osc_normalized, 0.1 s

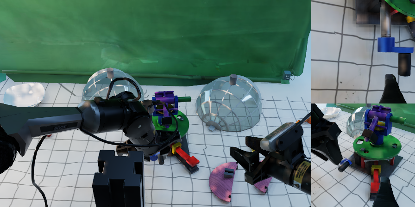R 284 -193 174, 71 66 -26, 68 -73 -1, 43. L 322 -2 98, 38 -19 -91, 14 -96 25, 31. Camera -228 -36 718, 76 5 -64, 6 -100 0

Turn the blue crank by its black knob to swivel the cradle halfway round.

[0.000, 0.000, 0.000, 0.000, 0.000, 0.000, 0.15, 0.003, 0.001, -0.001, 0.000, 0.000, 0.000, 0.35]
